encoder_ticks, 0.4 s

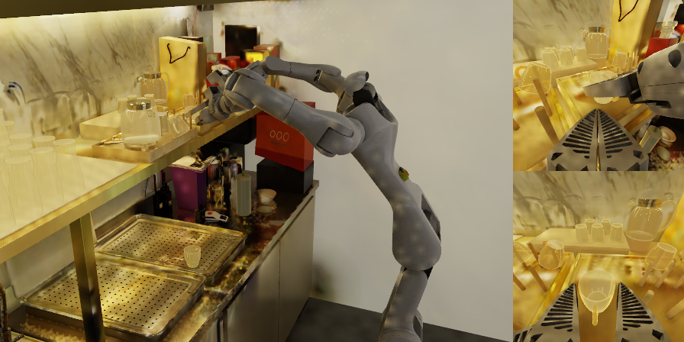R joints 62 -72 -95 -112 127 -36 -49, 731 -276 565, 84 3 -54, 3 -100 0, 80. L joints -71 15 117 -98 -134 3 33, 683 -222 537, 72 -53 -45, -59 -81 0, 0. Base. Camera -171 1652 1069, 29 -90 -34, -95 -30 0
2751,1228,963,779,3490,1643,1490,80,1239,2215,3374,932,524,2084,2420,0,0,0,2048

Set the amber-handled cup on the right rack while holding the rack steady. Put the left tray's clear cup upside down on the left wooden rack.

2781,1210,976,756,3532,1617,1458,82,1234,2216,3373,932,520,2094,2420,0,0,0,2048
